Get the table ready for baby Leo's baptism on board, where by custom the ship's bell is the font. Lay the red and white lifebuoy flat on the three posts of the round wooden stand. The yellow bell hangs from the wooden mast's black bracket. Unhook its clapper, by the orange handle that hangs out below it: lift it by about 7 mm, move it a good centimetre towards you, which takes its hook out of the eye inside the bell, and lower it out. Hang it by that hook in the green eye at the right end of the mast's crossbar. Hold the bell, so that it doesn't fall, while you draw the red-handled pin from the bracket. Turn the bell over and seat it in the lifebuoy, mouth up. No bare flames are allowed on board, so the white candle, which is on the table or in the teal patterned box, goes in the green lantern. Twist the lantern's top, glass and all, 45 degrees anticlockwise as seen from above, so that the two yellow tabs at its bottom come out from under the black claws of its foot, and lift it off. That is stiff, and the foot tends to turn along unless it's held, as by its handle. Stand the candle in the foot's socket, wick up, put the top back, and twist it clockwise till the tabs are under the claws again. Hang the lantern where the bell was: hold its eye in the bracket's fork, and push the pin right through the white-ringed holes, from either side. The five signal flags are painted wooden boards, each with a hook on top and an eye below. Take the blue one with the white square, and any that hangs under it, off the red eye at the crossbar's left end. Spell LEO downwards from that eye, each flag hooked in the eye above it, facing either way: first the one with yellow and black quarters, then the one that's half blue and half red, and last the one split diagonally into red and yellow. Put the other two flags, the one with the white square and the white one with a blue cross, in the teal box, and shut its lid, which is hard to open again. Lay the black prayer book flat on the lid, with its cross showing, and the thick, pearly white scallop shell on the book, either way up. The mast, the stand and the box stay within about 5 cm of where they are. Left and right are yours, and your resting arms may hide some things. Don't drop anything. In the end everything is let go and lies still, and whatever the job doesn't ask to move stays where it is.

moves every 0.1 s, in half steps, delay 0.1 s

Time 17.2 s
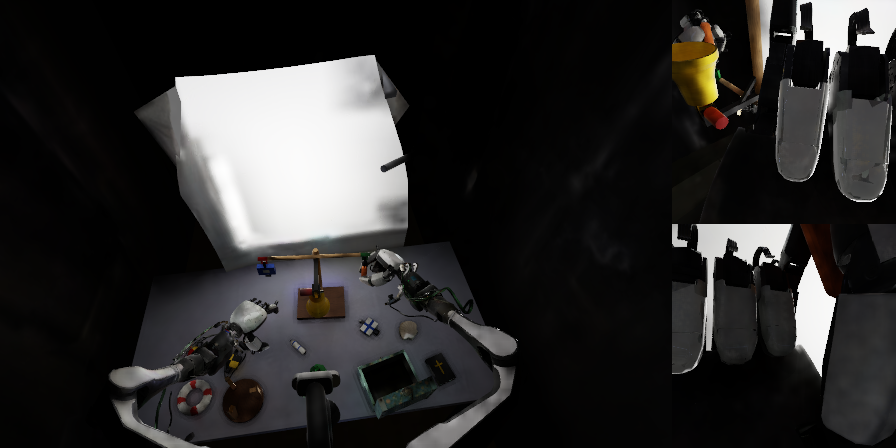C549 R519747409400506497502498400016 L443771374564577508520474594093

R502510499
R502510499
R503510498
R503510498
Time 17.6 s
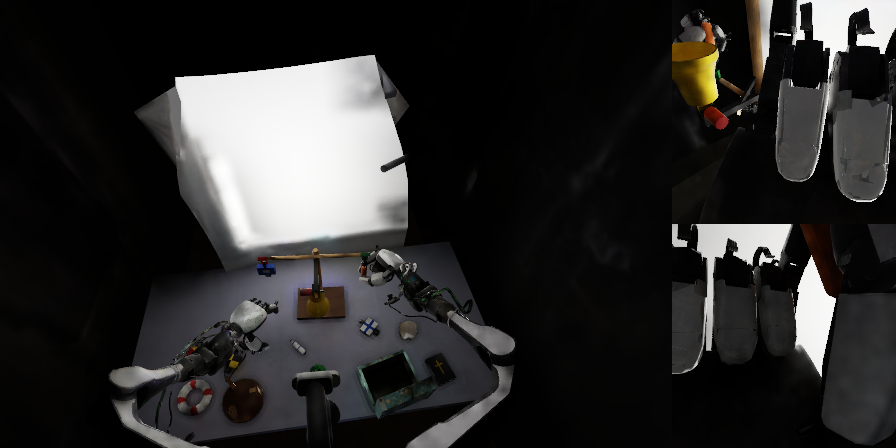C549 R519747409400505497503499400016 L443771374564577508520474594093

R503510498
R503510498
R503508498
R503508498
R500500500500500500490
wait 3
R500500500500500500533 L497492507506504506500
R500500500500500500533 L494484513512508511500
R527498501500500500524 L493474519519514518500
R551486504504500502515 L491468523523518523500
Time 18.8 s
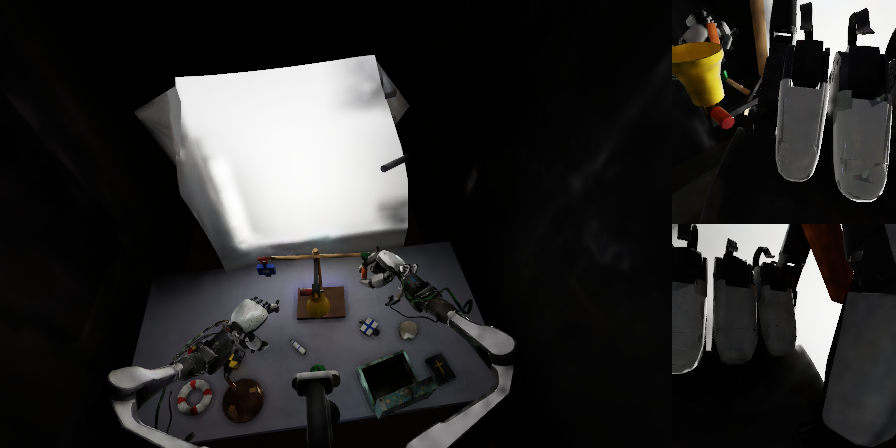C549 R520749409400506497503496400029 L444770375560579509526470592093

R549488506504502499510 L492466524524518525494
R537490509505502497508 L491466526525516524494
R519488504503500501506 L492466524525516524494
R512488504504500502505 L493466522525518524500
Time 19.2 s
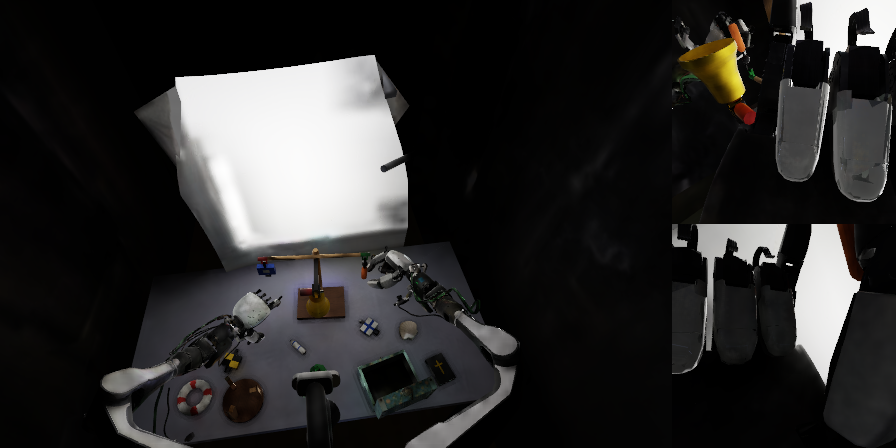C549 R527749409400507498502497400036 L443764379548586515543462582090

R506490501504500502505 L493466522525518524495
R501490502504500502505 L493466522525516524500
R498490501502500503505 L496466522525516524495
R496490501502498503505 L496466522525516524500
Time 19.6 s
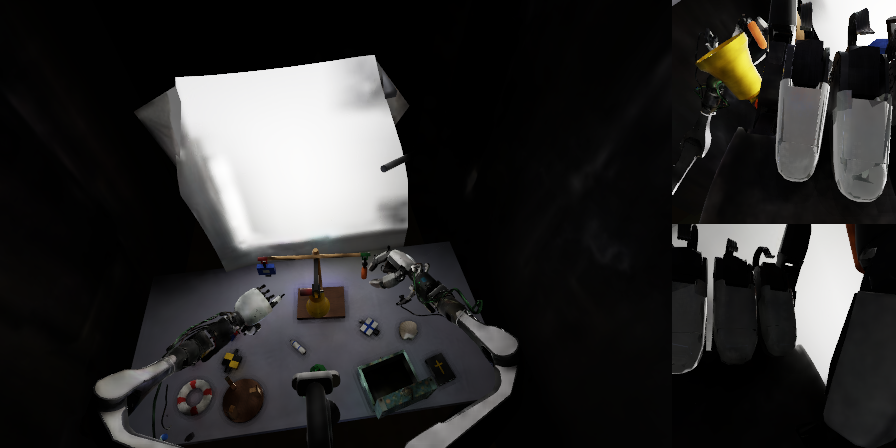C549 R529749409400507498502497400037 L442759383537590524557458570085

R496490501502498503505 L496466522525514524495
R498490501 L496466519525514524500
R498492501 L498464518525514524495
R498496501 L498464518525514524500
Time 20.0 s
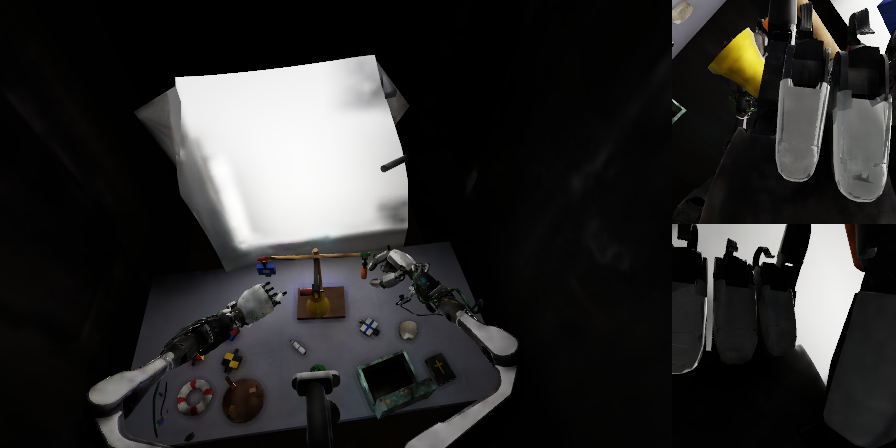C549 R528748409400506497502498400037 L442752387524590537573458554080

L498464518525514524500
L498464518527514526500
L499464517527514526500
L501466516525514524500
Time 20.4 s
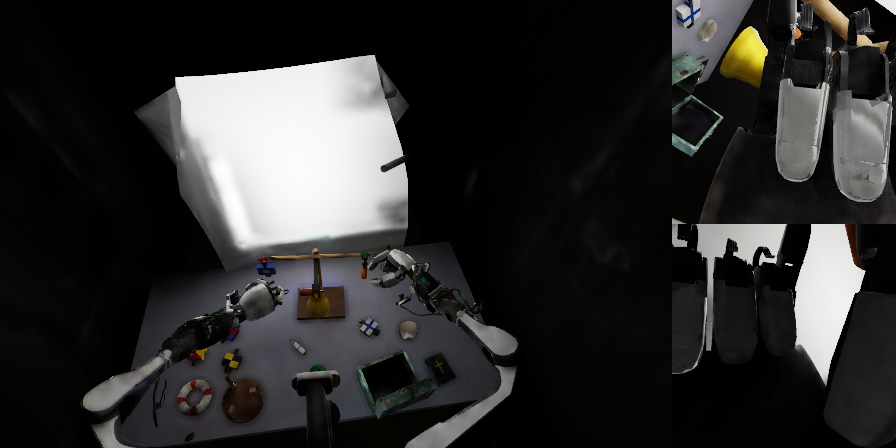C549 R528748409400506497502498400037 L442746390513585551585464538078

L503464515527514523500
L504464514527514523500
L503464512527514523500
L503464512528512524500
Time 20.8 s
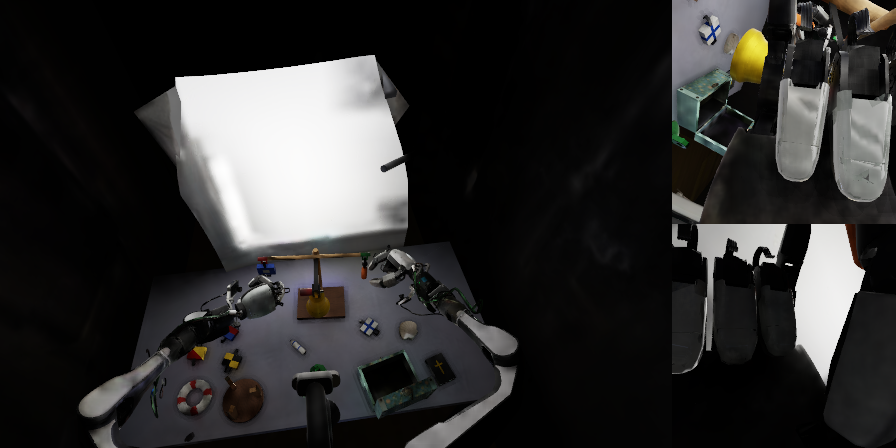C549 R528748409400506497502498400037 L443740393505576564594474523078

L503462512528512524500
L503464512524510522500
L501476509516506513500
L500478507515506512500
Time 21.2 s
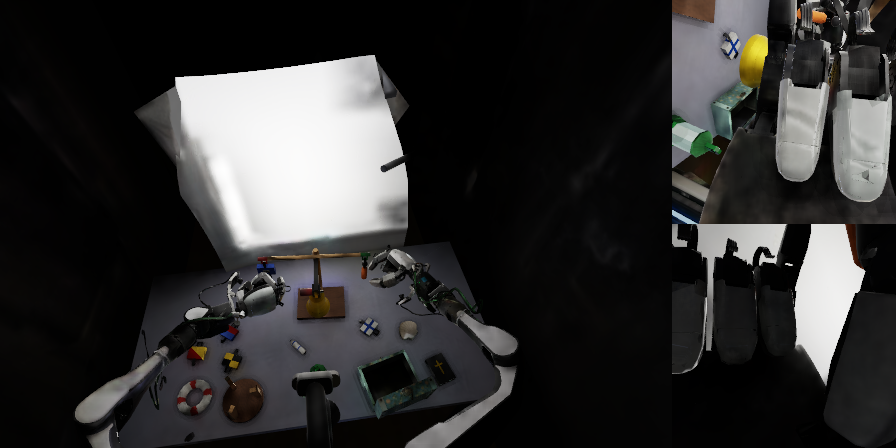C549 R528748409400506497502498400037 L444734395500565576598486512078

L500480507515506512500
L500480507515506512500
L502484506512504511500
L501490504507502507500
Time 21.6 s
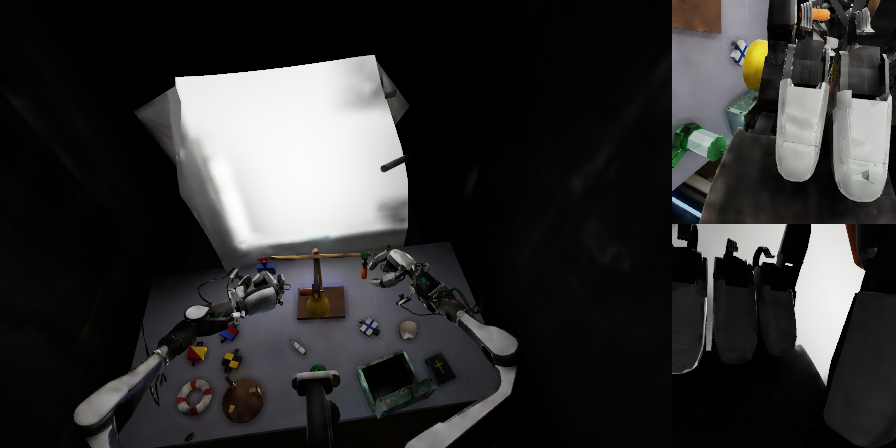C549 R528748409400506497502498400037 L444731396498557582599493507078

L499488503506502506500
L501486504510504508500
L499484506511504509500
L499490503506502506500
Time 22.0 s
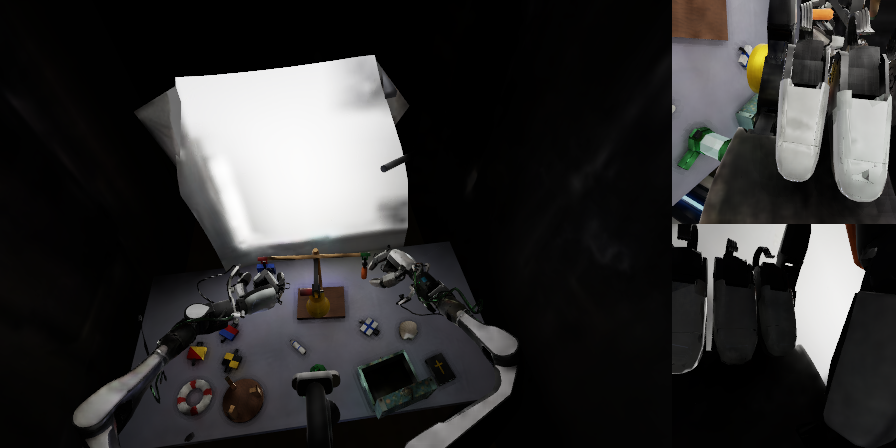C549 R528748409400506497502498400037 L444729397497553585600497505078

L498494501
hold
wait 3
L501508509
L501516516
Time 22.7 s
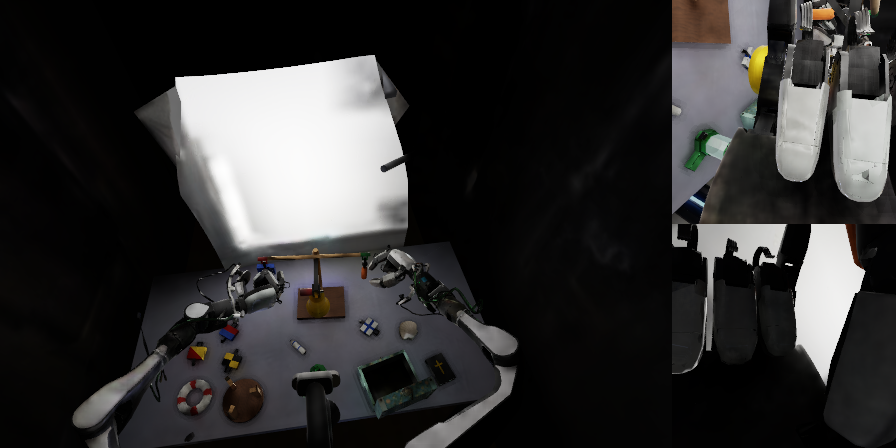C549 R528748409400506497502498400037 L444727397497550587600500504078

L503522527499502498500
L507528532
L508526531
L509522525
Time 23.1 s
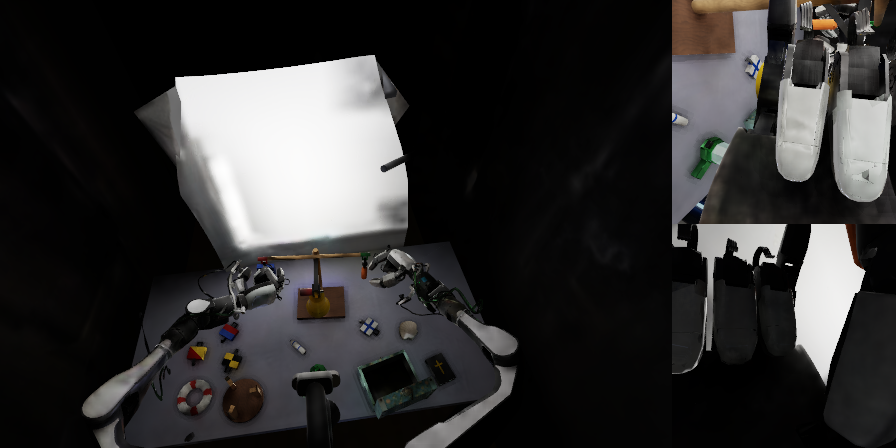C549 R528748409400506497502498400037 L443730402497550587600499504078

L511514512499502498460
L508508504499502498460
L507504500499502498470
L503502501500500500486
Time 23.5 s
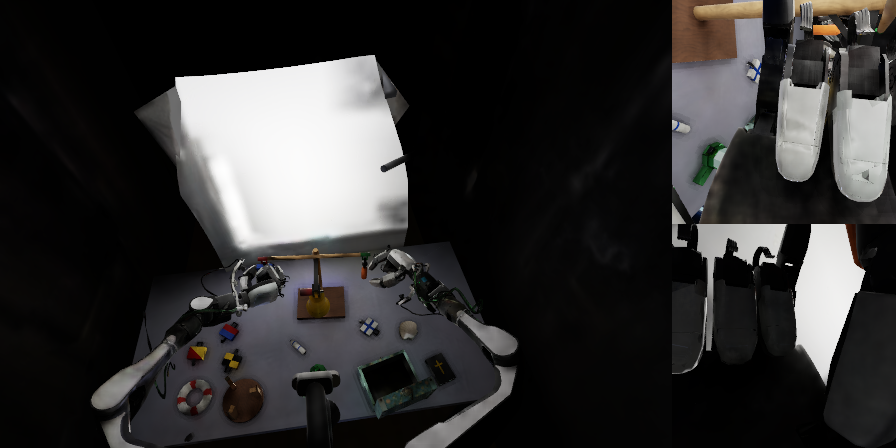C549 R528748409400506497502498400037 L444732404498550587600499503053

L503502501500500500486
L504502499498500501486
L503496498
L503488498500502500490
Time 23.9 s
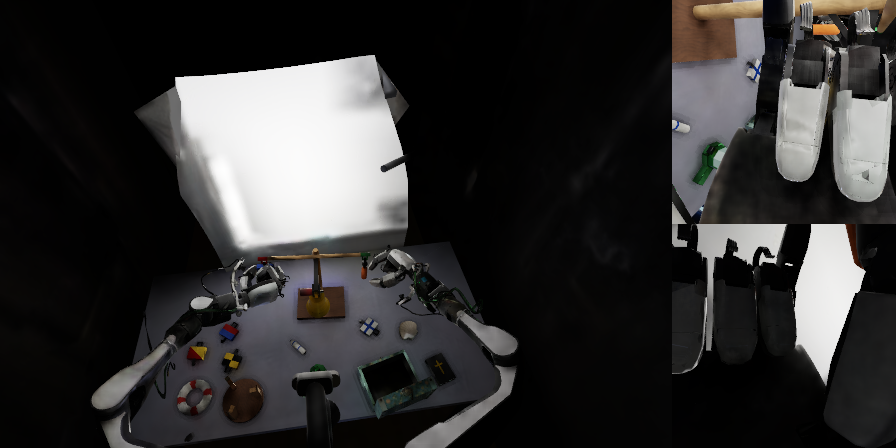C549 R528748409400506497502498400037 L444732404498550586600499503053

L502486499
L501486497
L497490492
L498496487
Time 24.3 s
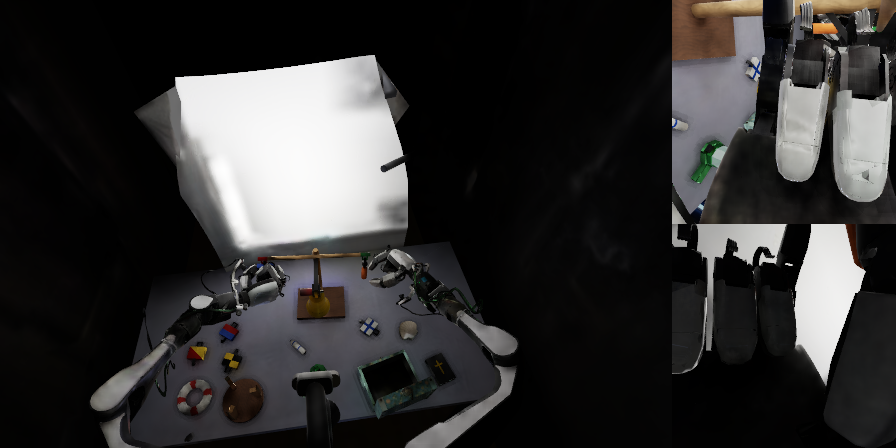C549 R528748409400506497502498400037 L444731404498551586600499503053

L498500479
L501500476
L499500477
L498498479
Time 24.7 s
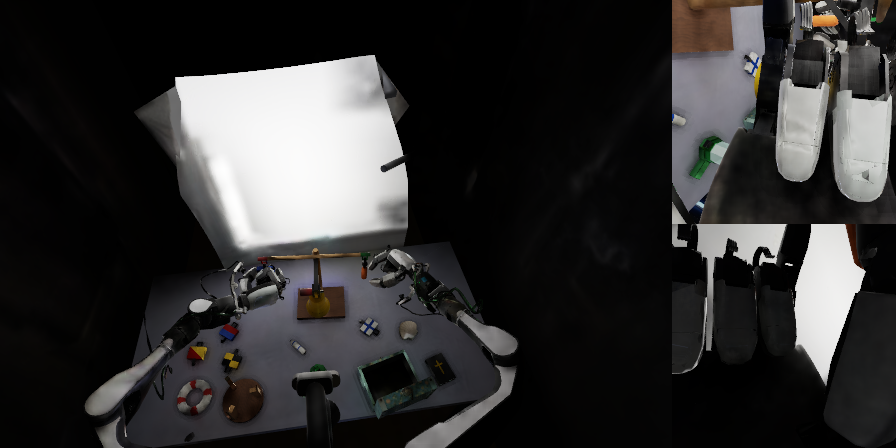C549 R528748409400506497502498400037 L445731401499550586600499502053

L493498483
L493498483
L493500483
L494500487
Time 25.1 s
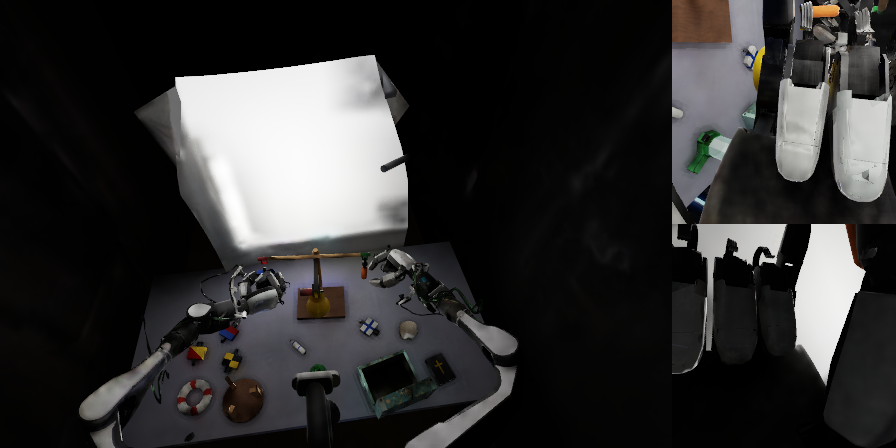C549 R528748409400506497502498400037 L445731398499550586600499502053

L496500493
L496498498
L496498501
hold
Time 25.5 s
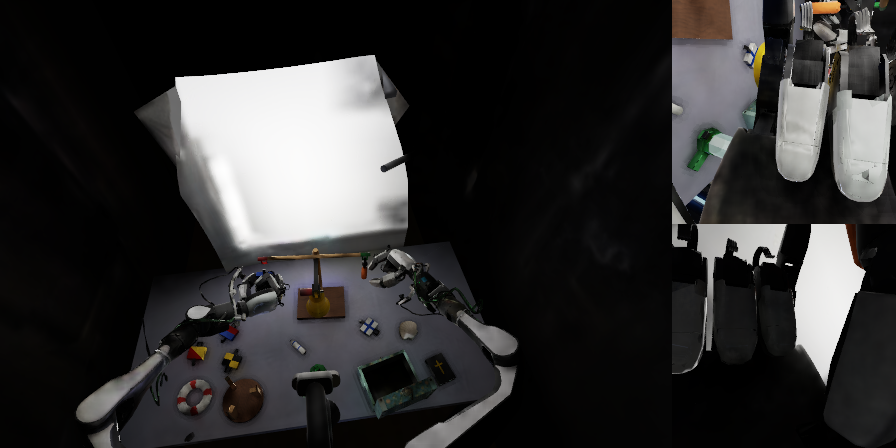C549 R528748409400506497502498400037 L445731396499550586600499502053

hold
hold
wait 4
L512512482493496497490
L523524463487494494490
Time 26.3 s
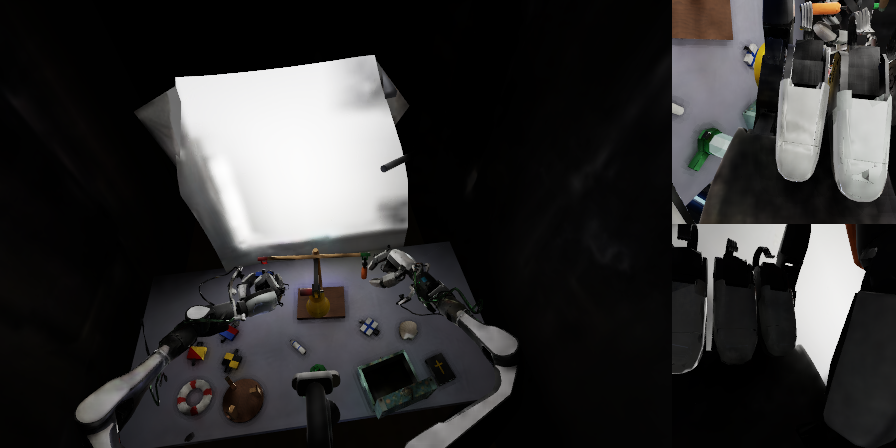C549 R528748409400506497502498400037 L445731396498551586600499503053

L538532446481496493490
L544536440479496494490
L539534443481496493490
L539534443481494493490
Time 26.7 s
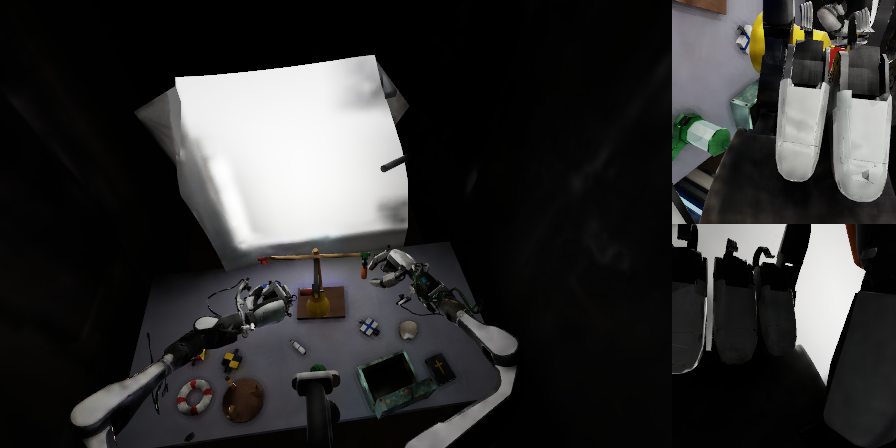C549 R528748409400506497502498400037 L451736387497560580600495507053

L541536442479494494490
L542534443479494494490
L548534446479496494490
L551534447479494494490
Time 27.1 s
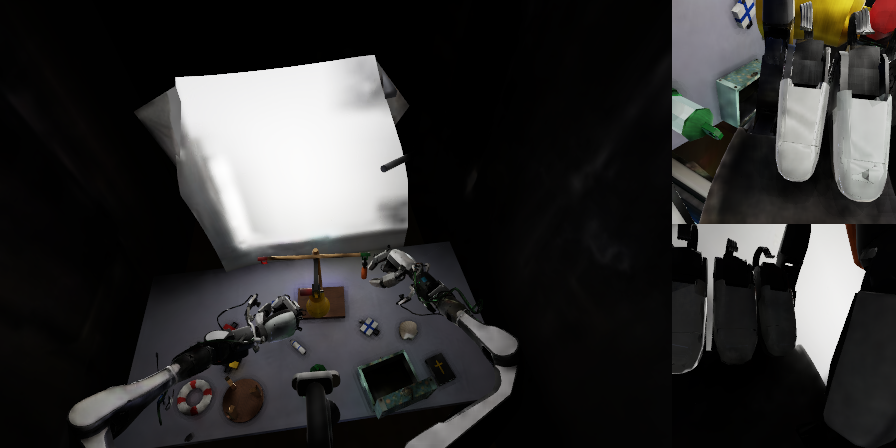C549 R528748409400506497502498400037 L458743377497570571599492513053

L554534447479496494490
L564534448478496496490
L569532452478494496490
L568526457479496497490
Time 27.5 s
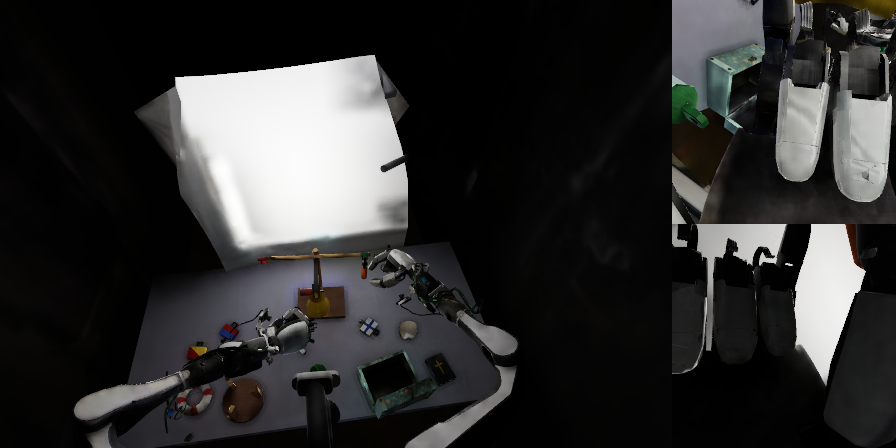C549 R528748409400506497502498400037 L466749368494580560598492520053

L572526460476496497490
L576522466478496500490
L577522468478496500490
L583520466476498499490
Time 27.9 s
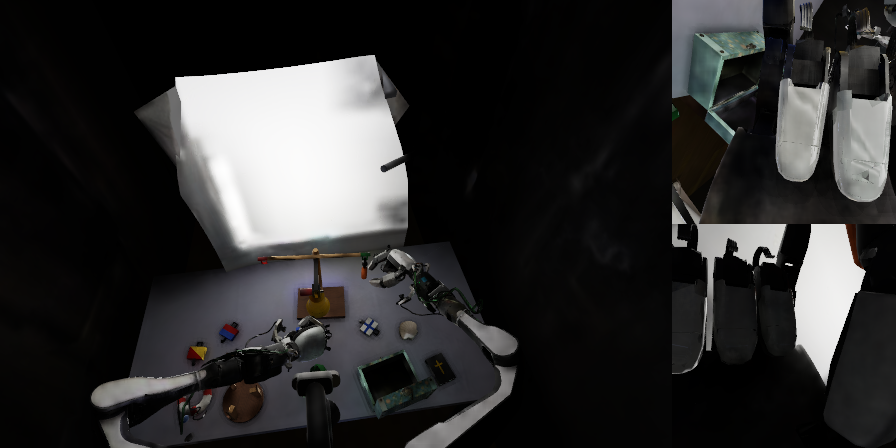C549 R528748409400506497502498400038 L477755362492588547596495527053

L586520467474498501490
L578516472476498499490
L577514475477498501490
L579514474473498503490
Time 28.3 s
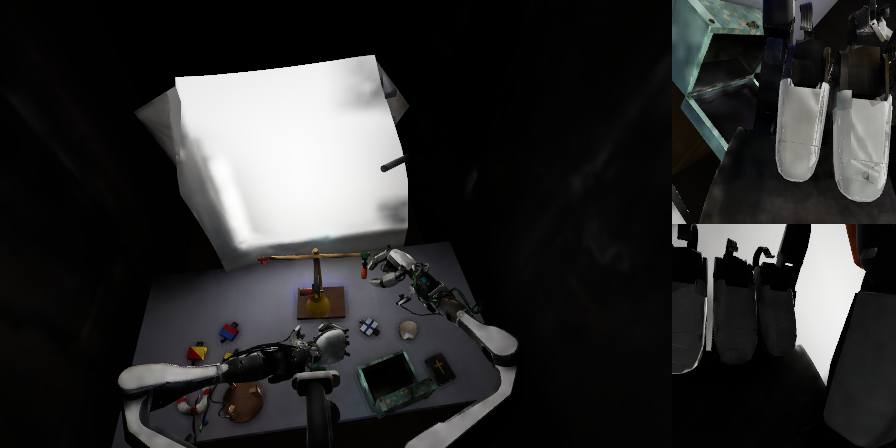C549 R528748409400506497502498400038 L490759357490595531595500531053

L573512476478500503490
L578510472477502501490
L581514470473500503490
L570512475478500503490
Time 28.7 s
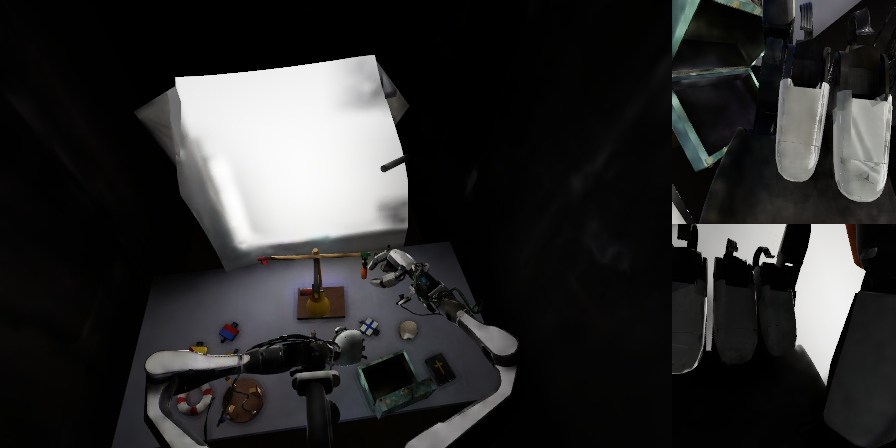C549 R528748409400506497502498400038 L501762352487598514594508534053

L573510473478500503490
L575514469474498505490
L567512475477500506490
L572512471476500504490
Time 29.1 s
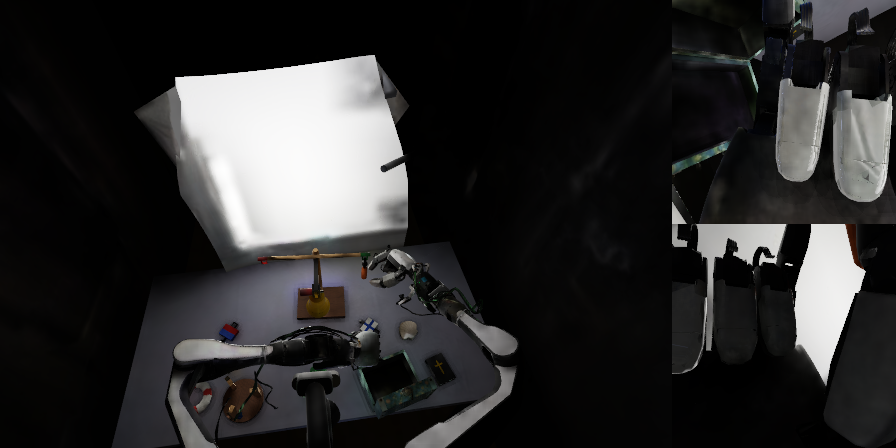C549 R528748409400506497502498400038 L512765348483599497592517534053

L577514468474498505490
L568514472479498504490
L572516467479498504490
L572518464474496505490
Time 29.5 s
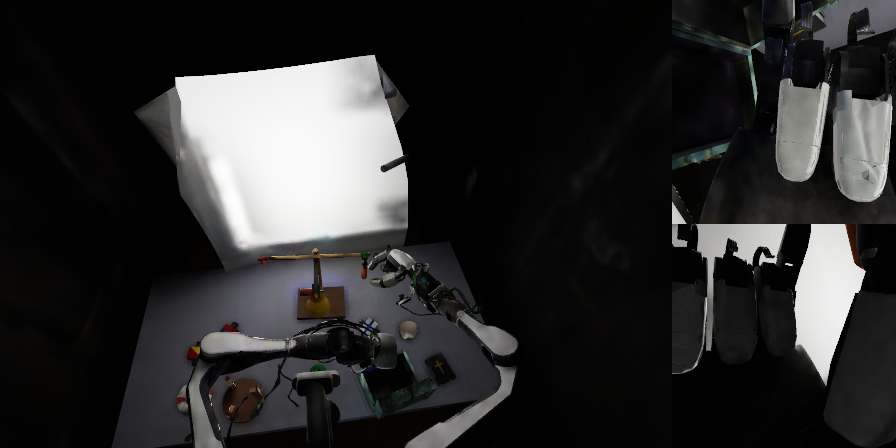C549 R528748409400506497502498400038 L523767344481597483591524534053

L562516471479498504490
L552524473483500504490
L539532476488498503490
L528528484492498503490
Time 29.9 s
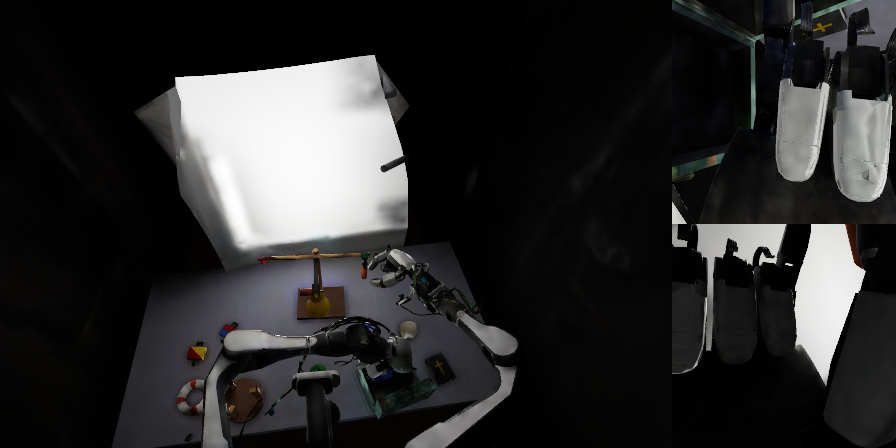C549 R528748409400506497502498400038 L533770339479592468589531532053

L516530487
L508528494
L503526498
L503522498
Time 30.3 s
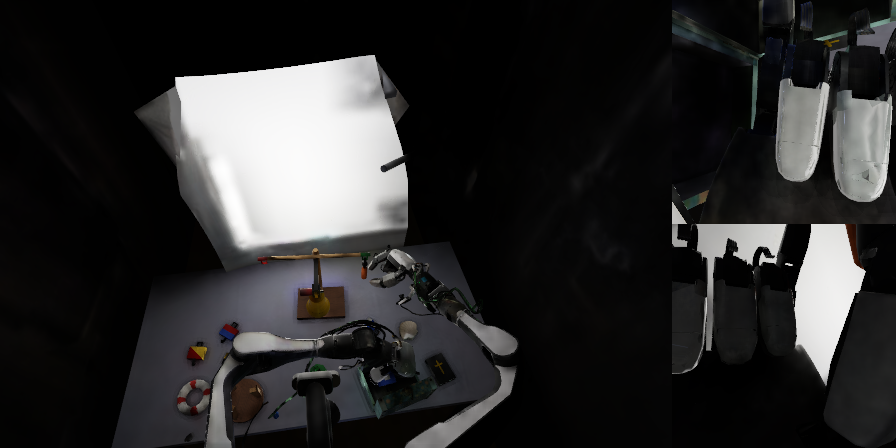C549 R528748409400506497502498400038 L535777337478591465588534532053

L503516498
L504514499
L503514498
L505516497
